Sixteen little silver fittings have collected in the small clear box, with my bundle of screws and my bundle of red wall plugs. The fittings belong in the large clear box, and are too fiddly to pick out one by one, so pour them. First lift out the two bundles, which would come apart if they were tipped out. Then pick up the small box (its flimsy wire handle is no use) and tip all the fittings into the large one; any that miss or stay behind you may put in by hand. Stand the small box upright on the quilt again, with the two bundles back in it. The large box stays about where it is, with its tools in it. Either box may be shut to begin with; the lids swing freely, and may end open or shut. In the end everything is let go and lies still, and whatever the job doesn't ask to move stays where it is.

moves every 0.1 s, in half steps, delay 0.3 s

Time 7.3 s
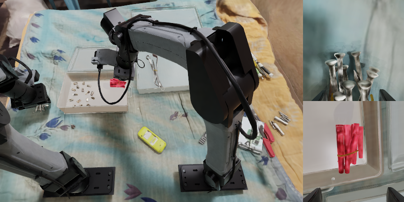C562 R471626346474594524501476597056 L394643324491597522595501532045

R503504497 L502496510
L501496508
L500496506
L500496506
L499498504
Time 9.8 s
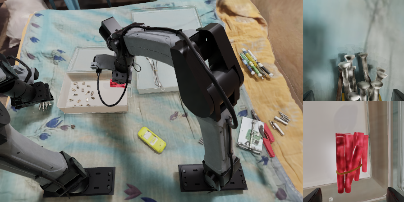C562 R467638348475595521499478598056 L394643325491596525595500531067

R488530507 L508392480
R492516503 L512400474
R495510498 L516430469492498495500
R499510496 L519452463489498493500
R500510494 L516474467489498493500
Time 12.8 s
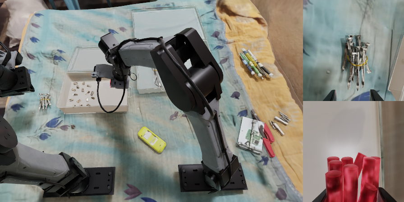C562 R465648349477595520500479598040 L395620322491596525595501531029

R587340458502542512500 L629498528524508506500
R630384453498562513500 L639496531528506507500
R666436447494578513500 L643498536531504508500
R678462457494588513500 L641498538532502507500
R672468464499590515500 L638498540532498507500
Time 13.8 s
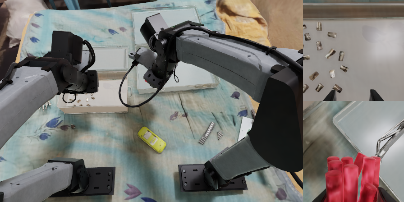C562 R508619333487595527565487575040 L451621331493586551600504507029

R659480451499582515500 L584524555529488504500
R652482450497578514500 L562528561527488503500
R625486453498566513500 L532522561523488500500
R601486457498554511500 L514516557520490497500
R571490466500538511500 L505500543518492496500
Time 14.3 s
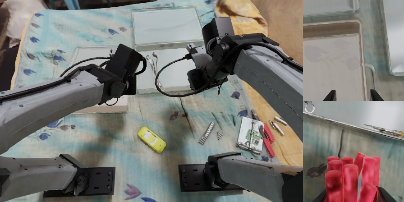C562 R544615326499595531597493524040 L475627336491578562600509503029

R554490472502528510500 L504494528514494497500
R528488484505516507500 L498496518510494498500
R508486493508506504500 L494500513507494502500
R495486498507500502500 L495502510505494502500
R494486500509498501500 L495504508503494503500
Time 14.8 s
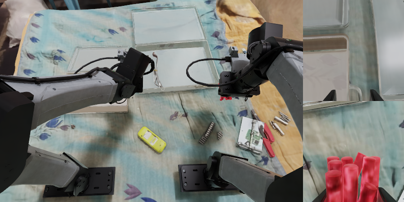C562 R562615320503596527600499492040 L477629342491574567600507506029

R496484499509498501500 L494504506
R496484499509498501500 L497500503
R496488499506498500500
R497494499
hold
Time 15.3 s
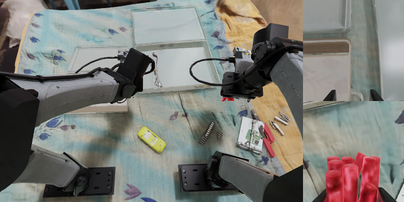C562 R561614319503596528600499492040 L477629343489573568599508508029

hold
hold
L498520511
L494538525
L491564539
L489578546
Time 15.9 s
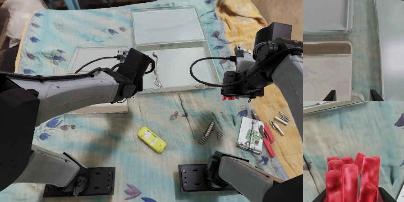C562 R561613319503595530600500492040 L476629344488572568599508509029

L495568540
L503552533503506497500
L509526520502508495500
L510510509502508495500
L507504502501508496500
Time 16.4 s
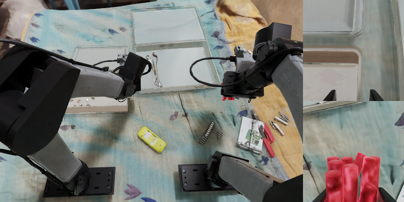C562 R561613319503595530600500492040 L473642351485573567599510512029

L506504498499506498500
L504508494497506499500
L504508492496506499500
L502510493496506499500
L502508493
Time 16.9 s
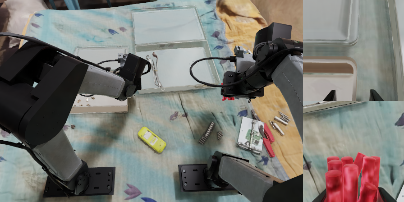C562 R561613319503595530600500493040 L474643353486571569599508512029

L501504496
hold
hold
hold
hold
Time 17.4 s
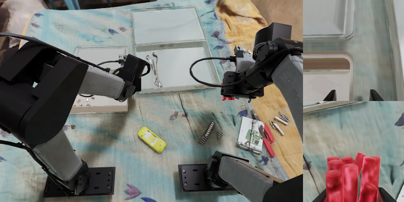C562 R561613319503595530600500493040 L474644353489573568599507509029

L498498501500498500471
L498500501500498500471
L498500501500498500490
hold
hold
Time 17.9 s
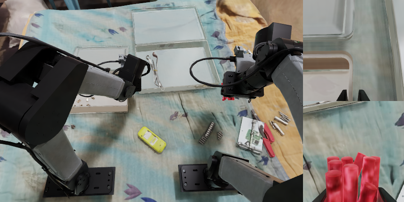C562 R561613319503595530600500493040 L474644353489573568599509508002

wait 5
L500484500502496493499
L503466501503496490499
L505434502504494482499
L511404507508494474499
L523366517512496462499
L533344520513500459499
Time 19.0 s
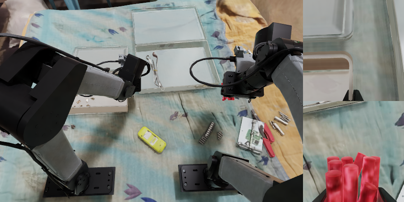C562 R561613319503595530600500493040 L474642352488573567599507510002

L546326528516502456499
L556316531518502455499
L564318536520502455499
L571320538519502453499
L586330544520502450499
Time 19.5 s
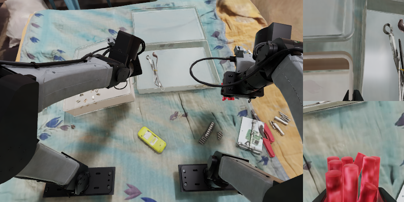C562 R561613319503595530600500493040 L480617356505570571595474519002

L596334548523500447499
L615354559523500447499
L627376565523500445499
L638392571524500442499
L645392578528498441499
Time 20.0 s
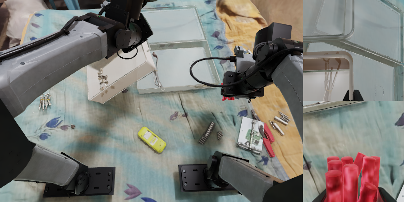C562 R561613319503595530600500493040 L494589366523558578577440522002

L649386584533498439499
L651378588539496437499
L635380581540494441499
L622384573542494445499
L599388551542496445499
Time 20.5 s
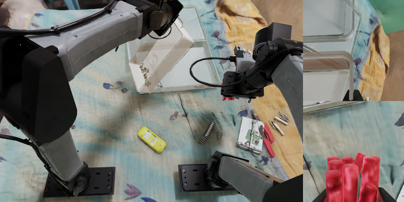C562 R561613319503595530600500493040 L520583380535547581551418526002

L577392536542496446499
L543398514540498447499
L522398501541500449499
L502400487541500449499
L487402475541502449499
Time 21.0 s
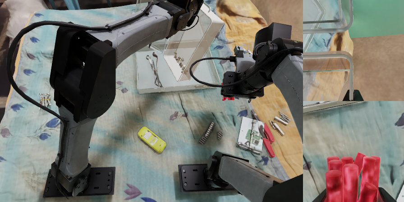C562 R561613319503595530600500493040 L537579390540529587524405520002

L473384465541502449499
L463378462537502442499
L456378461533506437499
L452382460532506435499
L448388457531510433499
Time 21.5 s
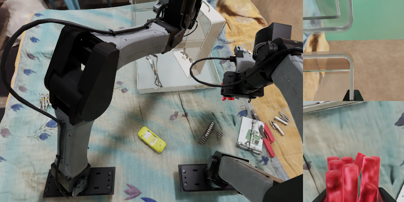C562 R561613319503595530600500493040 L533576388541509591506400507002

L451396452529512434499
L450404450529514434499
L451410447528518437499
L465418449525520440499
L476424451523522445499
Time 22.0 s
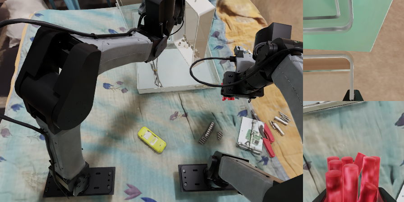C562 R561613319503595530600500493040 L518566386534487593481402493002

L499434456520524455499
L517440458517526464499
L528444460514526469499
L533446461513526472499
L534446460513526472499
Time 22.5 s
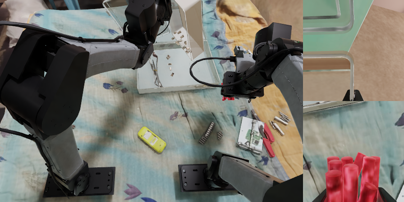C562 R561613319503595530600500493040 L508562384528475593467407485002

L534446460513526472499
L533450463513524476499
L512450474516510492499
L482452492520496501499
L468460501517488505499
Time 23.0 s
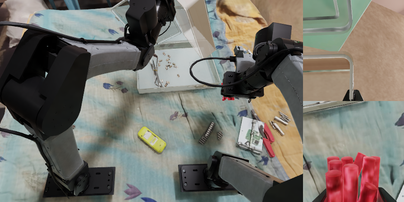C562 R561613319503595530600500493040 L515561380537473589452412493002

L469468503513486506499
L477476502509488507499
L488488502506490506499
L495500504502494506499
L498508505
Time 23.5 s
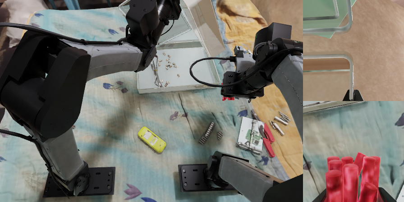C562 R561613319503595530600500493040 L514556378538466586450414488002

L500508506
L502508506
L501508504
L501508504
L503508503
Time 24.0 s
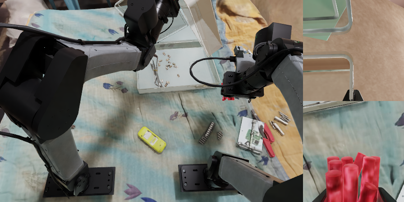C562 R561613319503595530600500493040 L513554378536465586453413484002

L503508503
L503508503
L501508504
L501506504
L501506504
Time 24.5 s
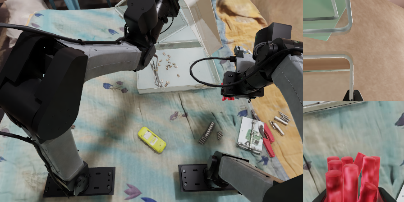C562 R561613319503595530600500493040 L513554378536465586453413484002

L501504504
L512500515491500512499
L520496527486500526499
L531492544476500547499
L537494555471502561499
L532518561465506574499
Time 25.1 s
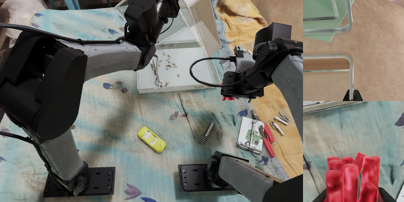C562 R561613319503595530600500493040 L514555380537470588456411488002

L529556562457508581499
L511610554450508590499
L495648540445510596499
L464662489451512594499
L441650447460516591499
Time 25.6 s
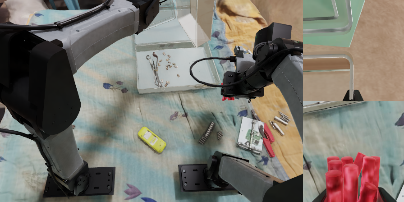C562 R561613319503595530600500493040 L516544391541493591487401498002

L417638406469518590499
L404608380479522588499
L400584376489524587499
L403582384491526586499
L412612398489526589499
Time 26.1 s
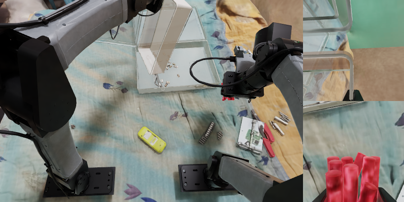C562 R561613319503595530600500493040 L504572384537540584539412525002

L416644407484524593499
L420672420484522591499
L424680430483520589499
L431676444488518585499
L439666456496518582499
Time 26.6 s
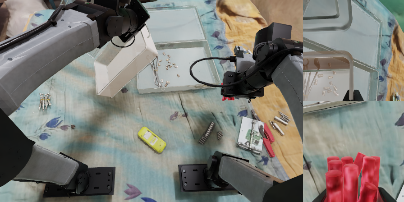C562 R561613319503595530600500493040 L487591364525560576578441521002

L454652472499518575499
L464652483500518572499
L472636493500516564499
L476620494499512558499
L479590495500508542499
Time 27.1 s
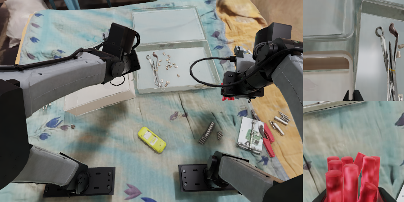C562 R561614319503595530600500493040 L477625354503573568597481516002

L484574491499506532499
L487552488497504520499
L491538486497502514499
L494530483495502510499
L494530483495502508499
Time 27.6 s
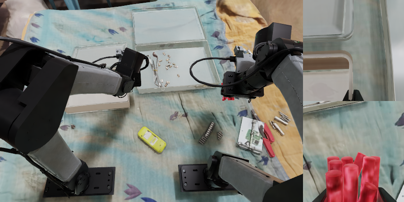C562 R561614319503595530600500493040 L474640355490572569599503511002

L495532481495502508499
L495532481493502509499
L496530482492502507499
L493522486493500505499
L492514490
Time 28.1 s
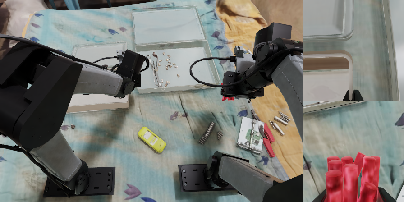C562 R561614319503595530600500493040 L474641354489571570599506510002

L495508493
L496506495
L497504497
L499504496
L499504496
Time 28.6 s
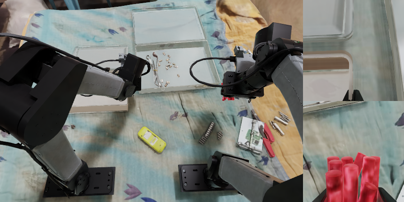C562 R561614319503595530600500493040 L474643353488572569599509509002

L499504496
L499504496
L499504496
L499504496
L499502496
L501502497
L501502497
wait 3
L501502497499500498534
L502502499499500498534
L500500500499504503522
L501498502500508506500
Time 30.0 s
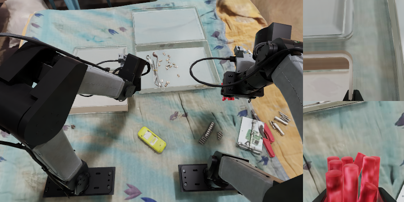C562 R561614319503595530600500493040 L474643353487572568599507511013

L501498502498508507500
L501498502500508506500
R478500504502498499500 L501482491500506506500
R458502507501494497500 L504468482499504504500
R419504512501490496500 L505436462
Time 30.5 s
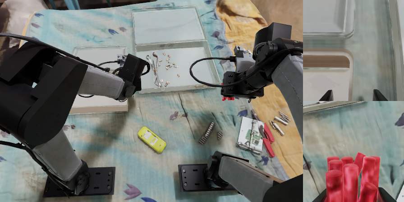C562 R561614319503595530600500493040 L474644352488573568599505511035

R397504516502490493500 L506402447
R371506521503492490500 L475396437497496499500
R362508524503494490500 L437410431491490499500
R356506531504498488500 L385450433478484499500
R353496540509500488500 L350484433470484498500
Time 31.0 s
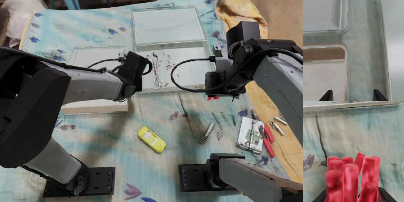C562 R542615320501596529600497508040 L477632346492572569600505506035

R349490546514500491500 L338504433464486496500
R347492547514498491500 L348506432464492494500
R347496542512496491500 L362500435464498489500
R345498541511494490500 L367498437466502489500
R345498537509492488500 L371490442468504488500
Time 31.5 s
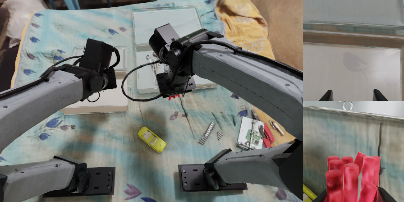C562 R509618323505596526597489523040 L447624337484581557597504522035

R348500531506490487500 L372478452474506486500
R357506528505490485500 L381476460476508487500
R366512525505488483500 L388484460474508488500
R401540521503492484500 L411486464477510489500
R432566518501494485500 L425486470481510490500
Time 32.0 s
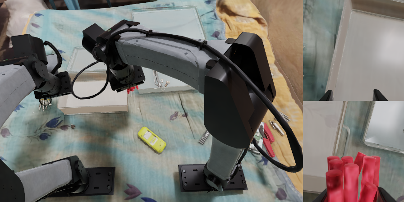C562 R473620331504595531593485534040 L415624326484591537594503533035

R478588514501498485500 L447484477488510491500
R495596517502500489500 L459486481491508493500
R503590520504502494500 L481486490495506493500
R502590523506502498500 L494486496498506494500
R498578524506500500500 L503486501
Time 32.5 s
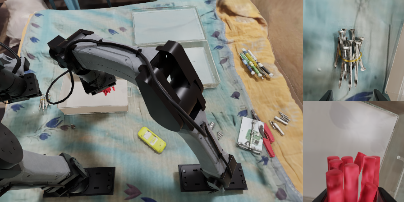C562 R458632333509595529589479540040 L397624319489596525595502532035

R497564522506500500500 L501486502
R499540522506500500500 L499486504
R500522519506502500500 L499486504
R504514516506502498500 L497488503
R507512512504500494500 L498492501
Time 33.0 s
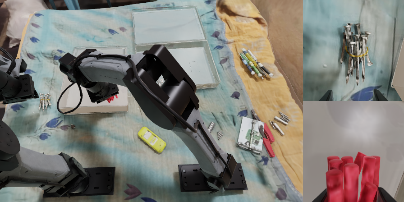C562 R457645333509595530589479540040 L397624319491597524595501530035

R510514511504500494500
R512514510504502492500
R510512509502502495500
R508510505
R504502505
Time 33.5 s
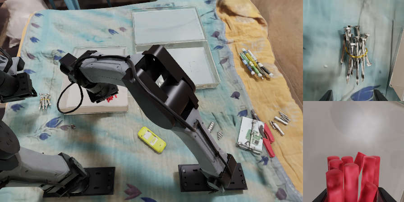C562 R457646335508595532590479539040 L396622319492597525595500530035

hold
hold
hold
hold
R497498499500498500518 L500514506501500502534
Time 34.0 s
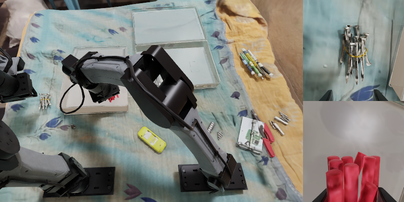C562 R458647335511594532589477538040 L396622319492597525595500530035

R497498499500500500518 L500530513501500502534
R499498498500500500512 L499558520501500502517
L500584523
R499480496 L501602525
R497462492 L498602529
R496422489 L493584528
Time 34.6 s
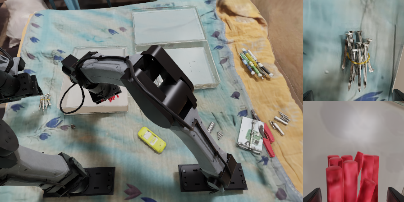C562 R458647335511594532589477539057 L395627321492597525596500530068

R495386485 L492566524504496505500
R521354494505506507500 L493538517504496505500
R549334501506510511500 L495522510502498506500
R593342522510516516500 L501514502
R620362544511522519500 L506514498
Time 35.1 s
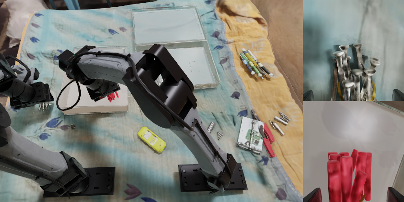C562 R458639336511594532589476539057 L395642325493597525596499529068

R642394557511524519500 L507516495
R637414561509522520500 L508516493
R623422558510518522500 L505514492
R612418557513516525500 L504512492
R605416556514514527500 L501506496
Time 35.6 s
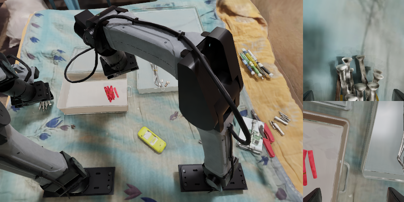C562 R482615345509593536596482522057 L395642326492596526596500529068

R600418553516512526500
R579428544514508522500
R564436536512504521500
R541446526511500517500
R525448521511498517500
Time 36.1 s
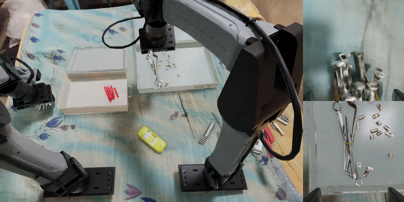C562 R508602358506591541600491505057 L395644325491597525595501530068

R504450511512496515500
R494454506511496513500
R485456501510494511500
R485458501510496511500
R487460500510496511500
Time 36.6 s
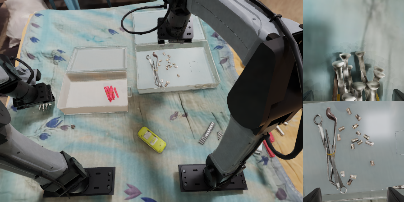C562 R516600362504591541600495502057 L395644325491597525595501530068

R489462498510496511500
R489464500510496509500
R492474503508498505500
R495488504
R497502503
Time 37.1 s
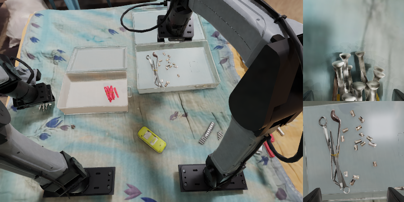C562 R514596361500590544600499503057 L395644325491597525595501530068

R499506503
R499506503
R500506500
R500506500
R500506500
